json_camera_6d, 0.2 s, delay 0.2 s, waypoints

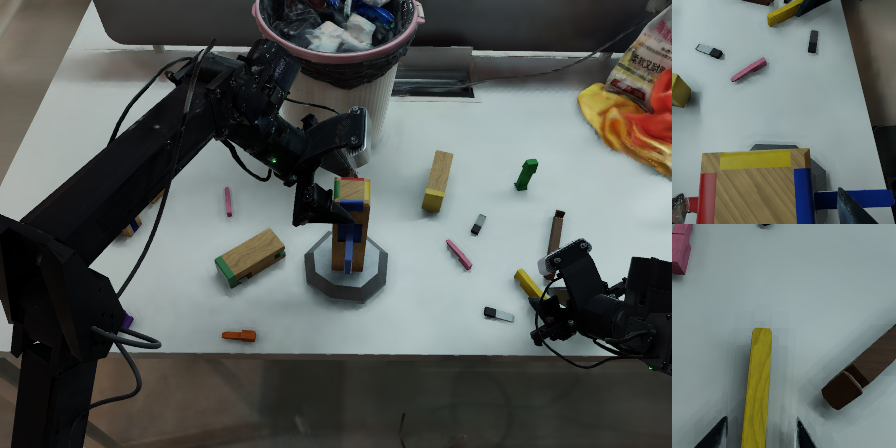R 317 115 788, -34 -9 94, 88 -37 28, 31. L 15 -38 681, 69 45 57, -4 81 -59, 71. Camera 716, 2 -58 -81
{"right": {"position": [0.317, 0.115, 0.788], "rotation": [-0.320, -0.924, -0.208, 0.885, -0.370, 0.283], "gripper": 0.031}, "left": {"position": [0.015, -0.038, 0.681], "rotation": [0.722, -0.385, -0.575, -0.041, 0.806, -0.591], "gripper": 0.071}}

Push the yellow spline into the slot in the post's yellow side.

{"right": {"position": [0.316, 0.118, 0.791], "rotation": [-0.321, -0.924, -0.210, 0.882, -0.372, 0.288], "gripper": 0.000}, "left": {"position": [0.015, -0.040, 0.682], "rotation": [0.725, -0.383, -0.572, -0.033, 0.811, -0.584], "gripper": 0.034}}
